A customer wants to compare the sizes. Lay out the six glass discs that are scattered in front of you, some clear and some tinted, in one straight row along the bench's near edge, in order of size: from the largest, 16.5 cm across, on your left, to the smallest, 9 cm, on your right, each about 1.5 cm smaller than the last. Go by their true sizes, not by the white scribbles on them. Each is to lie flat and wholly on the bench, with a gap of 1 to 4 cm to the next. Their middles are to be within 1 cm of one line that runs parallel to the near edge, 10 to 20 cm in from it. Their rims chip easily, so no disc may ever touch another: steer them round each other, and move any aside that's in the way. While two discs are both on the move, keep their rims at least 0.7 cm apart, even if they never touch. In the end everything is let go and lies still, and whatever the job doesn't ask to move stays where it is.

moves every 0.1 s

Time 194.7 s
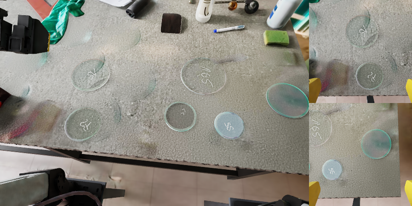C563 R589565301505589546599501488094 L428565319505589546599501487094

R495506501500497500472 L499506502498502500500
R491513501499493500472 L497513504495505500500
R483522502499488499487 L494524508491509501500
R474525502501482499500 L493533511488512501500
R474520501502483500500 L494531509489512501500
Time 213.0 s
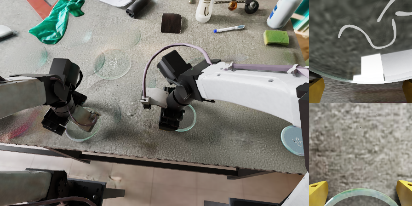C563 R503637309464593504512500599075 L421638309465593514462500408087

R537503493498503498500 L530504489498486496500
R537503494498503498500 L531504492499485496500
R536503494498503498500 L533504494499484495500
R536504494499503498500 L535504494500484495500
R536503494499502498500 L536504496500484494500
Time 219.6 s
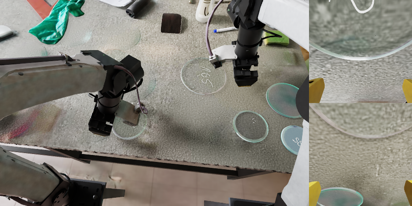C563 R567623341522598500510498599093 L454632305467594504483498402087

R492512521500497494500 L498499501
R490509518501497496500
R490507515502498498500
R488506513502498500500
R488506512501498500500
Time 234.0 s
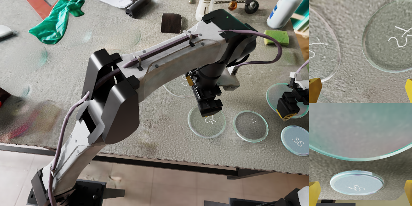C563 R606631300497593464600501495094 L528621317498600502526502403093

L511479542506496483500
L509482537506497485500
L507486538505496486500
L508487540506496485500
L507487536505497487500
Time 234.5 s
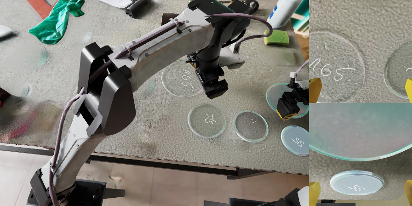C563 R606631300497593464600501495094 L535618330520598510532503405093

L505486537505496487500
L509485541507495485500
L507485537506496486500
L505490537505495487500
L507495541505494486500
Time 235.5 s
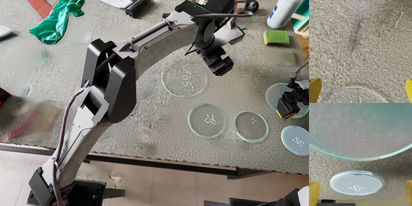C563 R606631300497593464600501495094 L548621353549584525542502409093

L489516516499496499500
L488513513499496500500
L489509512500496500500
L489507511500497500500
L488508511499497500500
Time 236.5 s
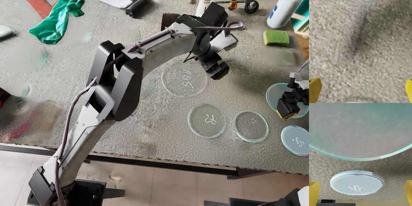C563 R606631300497593464600501495094 L548632356550584524544499410093

L487498510
L488496510
L488496510
L487495510
L489495509
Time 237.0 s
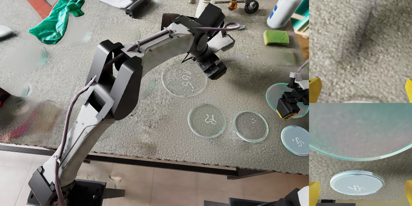C563 R606631300497593464600501495094 L546633357548584524546499411093

L494492506
L499489503
L502489500
L502489500
L502489500
L502489500
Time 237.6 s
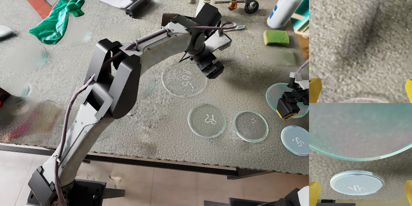C563 R606631300497593464600501495094 L544633358548584524547499412093

L502490500
L501494500
hold
hold
L500502500
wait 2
L499512498
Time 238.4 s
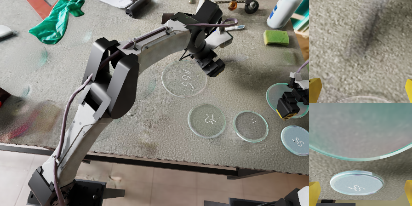C563 R606631300497593464600501495094 L545631359549583526547499412093

L499522496
L497524494
L497519495
L500507498
L500504499
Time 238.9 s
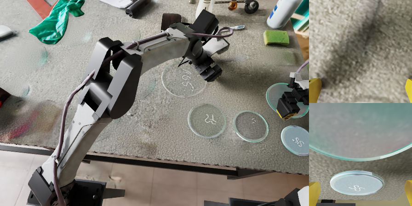C563 R606631300497593464600501495094 L544637358549583526547500412093

L500503498
L500503498
L500503498
L500503498
L497509497499501501500
L495514495
L489511492498501502500
L483509489497500504500
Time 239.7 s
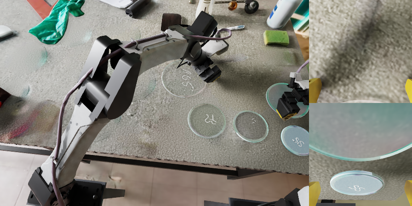C563 R606631300497593464600501495094 L543637357550583526546500411093

L479508488496500505500
L478507489497501505500
L478507489497501504500
L476507490497501504500
L474507492496500505500
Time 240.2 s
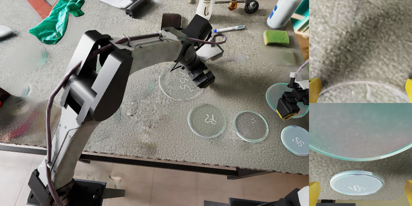C563 R606631300497593464600501495094 L537637351547585523544500410093

L473507494496499505500
L473507494496498506500
L472508492496498507500
L472508492496498507500
L472508491495498508500
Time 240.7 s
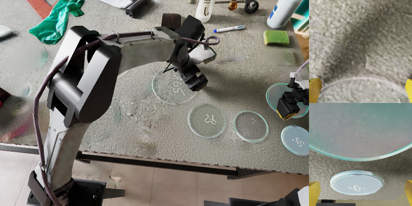C563 R606631300497593464600501495094 L529636347542588521544500410093

L471509492495497508500
L471509492495497508500
L471510492496496507500
L471510492496496507500
L471509491496496506500
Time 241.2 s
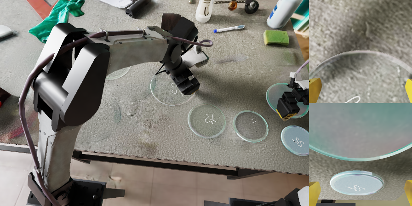C563 R606631300497593464600501495094 L521636343536592519546500411093

L472509491496496505500
L472509491496496505500
L473509491497496504500
L473509492497496503500
L475508493497496503500
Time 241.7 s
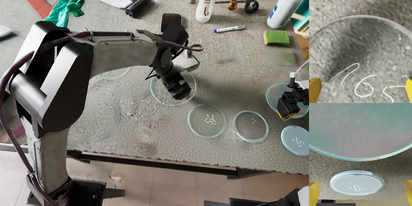C563 R606631300497593464600501495094 L513636338532593518548500412093

L479508495497497503500
L482508496498497502500
L484508496498497502500
L484508496498497502500
L485508497498498502500
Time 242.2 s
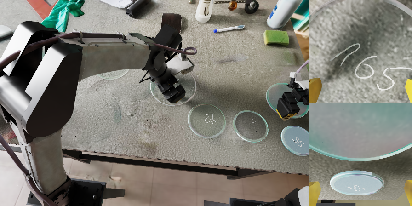C563 R606631300497593464600501495094 L508636336532593518549500413093

L487508498498498502500
L488507498498498502500
L487506498498498502500
L489506499498498502500
L491506501498498501500
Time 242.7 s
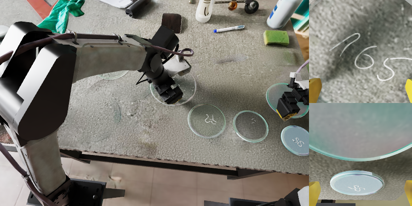C563 R606631300497593464600501495094 L506636335531593518549500413093

L492506501
L493506501
L493506501
L493506502
L494506501
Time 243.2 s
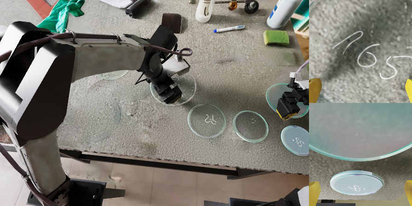C563 R606631300497593464600501495094 L505636335531593518550500413093

L496506500
L497506499
L497505499
L497505499
L497505499
L498505499
L498505499
L511494507503500495500
L524482516507500488500
L529462520510500486500
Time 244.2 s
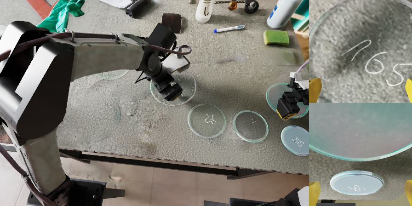C563 R606631300497593464600501495094 L507635338534591522551502414093

L530446517509501487500
L535437518509502488500
L541431520511503487500
L549445518508505490500
L554463513504507493500
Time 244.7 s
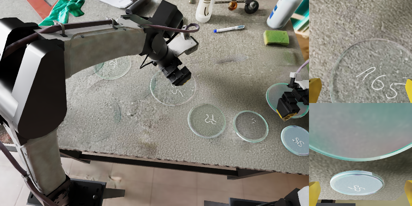C563 R606631300497593464600501495094 L515621346541587528552504414093

L552479508502508495500
L545500501500508497500
L539506501499507498500
L537505502500506497500
L536502501501506497500
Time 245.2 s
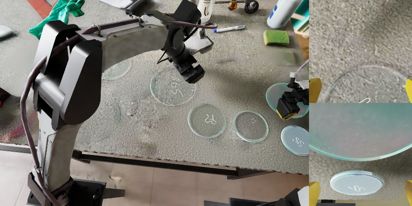C563 R606631300497593464600501495094 L525627349540589523547502412093

L531495499501506496500
L528494498501505496500
L525493497502505496500
L523494496502505496500
L523494495501505496500
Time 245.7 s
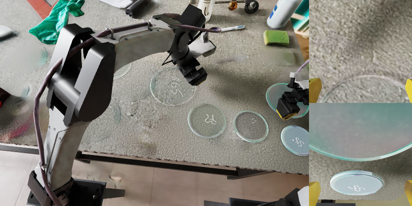C563 R606631300497593464600501495094 L528631349539590521546500411093

L523494496501505496500
L523494497502505496500
L523494496502505496500
L523491496502505496500
L522488496502505496500
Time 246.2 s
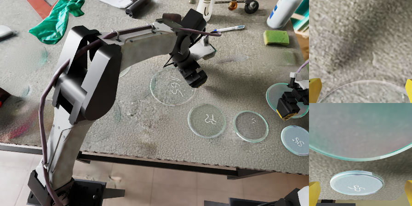C563 R606631300497593464600501495094 L528635349538591519546499411093

L522485497503505495500
L521485497503504495500
L521485497503504495500
L521485497503505495500
L518487497502504496500
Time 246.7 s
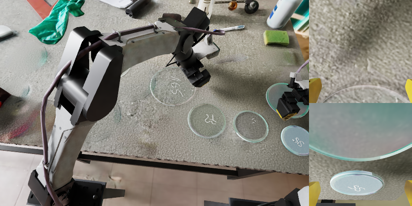C563 R606631300497593464600501495094 L532632349540589519544500410093

L511492498501503497500
L504498500
hold
hold
hold
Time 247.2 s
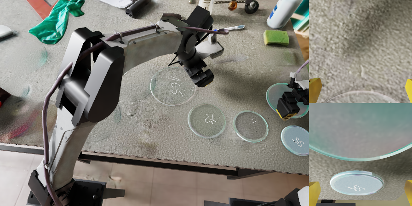C563 R606631300497593464600501495094 L534631348542589519542499409093

hold
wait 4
L499509500
L499518501
L498523499
L494529494497499503500
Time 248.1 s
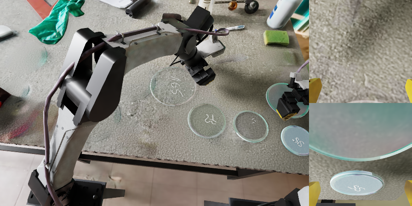C563 R606631300497593464600501495094 L536632350545587521542501409093

L493525492497500504500
L493518493497499503500
L493512494498499503500
L493511495498499503500
L493511495498499503500
